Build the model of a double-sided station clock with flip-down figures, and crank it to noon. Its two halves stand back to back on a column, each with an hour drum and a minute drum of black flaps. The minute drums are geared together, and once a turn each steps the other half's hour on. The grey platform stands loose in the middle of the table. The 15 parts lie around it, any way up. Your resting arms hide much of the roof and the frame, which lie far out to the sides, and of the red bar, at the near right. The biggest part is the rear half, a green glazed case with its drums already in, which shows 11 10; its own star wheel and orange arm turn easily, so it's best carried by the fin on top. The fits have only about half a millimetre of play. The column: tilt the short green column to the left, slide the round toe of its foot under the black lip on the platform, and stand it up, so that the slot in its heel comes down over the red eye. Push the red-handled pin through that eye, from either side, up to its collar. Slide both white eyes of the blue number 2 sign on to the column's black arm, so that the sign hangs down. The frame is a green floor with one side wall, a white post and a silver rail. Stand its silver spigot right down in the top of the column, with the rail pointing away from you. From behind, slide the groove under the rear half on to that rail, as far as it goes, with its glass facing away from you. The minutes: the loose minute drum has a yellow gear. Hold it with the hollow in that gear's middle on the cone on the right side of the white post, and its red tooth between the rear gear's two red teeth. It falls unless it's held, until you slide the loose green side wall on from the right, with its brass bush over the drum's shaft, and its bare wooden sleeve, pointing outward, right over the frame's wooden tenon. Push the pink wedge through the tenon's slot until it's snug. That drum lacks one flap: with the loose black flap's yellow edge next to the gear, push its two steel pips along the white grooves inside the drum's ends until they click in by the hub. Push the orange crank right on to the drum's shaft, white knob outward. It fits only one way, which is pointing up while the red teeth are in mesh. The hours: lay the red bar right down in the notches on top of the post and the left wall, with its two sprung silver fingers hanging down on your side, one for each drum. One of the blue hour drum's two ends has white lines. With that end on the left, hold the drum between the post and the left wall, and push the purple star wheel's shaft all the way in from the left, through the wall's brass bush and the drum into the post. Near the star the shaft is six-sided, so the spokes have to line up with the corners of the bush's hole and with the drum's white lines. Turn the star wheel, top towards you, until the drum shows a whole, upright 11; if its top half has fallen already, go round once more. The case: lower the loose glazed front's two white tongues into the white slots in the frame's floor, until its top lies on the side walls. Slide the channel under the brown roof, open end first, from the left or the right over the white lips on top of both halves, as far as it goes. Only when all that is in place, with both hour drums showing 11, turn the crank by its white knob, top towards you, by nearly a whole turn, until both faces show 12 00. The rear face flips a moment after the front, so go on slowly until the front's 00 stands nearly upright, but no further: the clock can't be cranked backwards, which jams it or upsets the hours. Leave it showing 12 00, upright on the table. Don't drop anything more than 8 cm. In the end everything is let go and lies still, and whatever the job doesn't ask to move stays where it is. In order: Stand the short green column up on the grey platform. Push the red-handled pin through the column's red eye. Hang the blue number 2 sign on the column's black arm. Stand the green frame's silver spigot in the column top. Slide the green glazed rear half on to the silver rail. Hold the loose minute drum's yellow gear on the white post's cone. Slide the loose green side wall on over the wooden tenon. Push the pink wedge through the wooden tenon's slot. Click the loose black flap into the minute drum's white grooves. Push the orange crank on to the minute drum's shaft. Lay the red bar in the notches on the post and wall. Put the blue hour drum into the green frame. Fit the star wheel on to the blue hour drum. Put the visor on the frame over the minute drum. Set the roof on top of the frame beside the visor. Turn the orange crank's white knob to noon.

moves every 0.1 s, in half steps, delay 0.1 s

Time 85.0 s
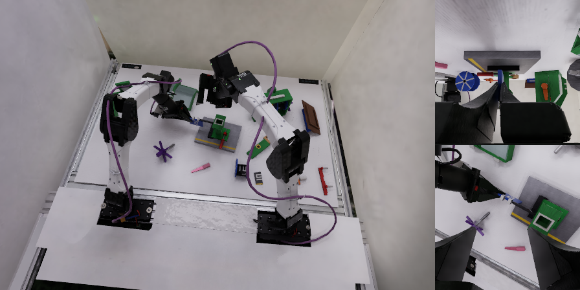C562 R494677391460577550591540511078 L477717395547587485528501596006

hold
L499502502498500499495
L501500503
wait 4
L501502504
L501502504
L499504502
L499504502
L499504502
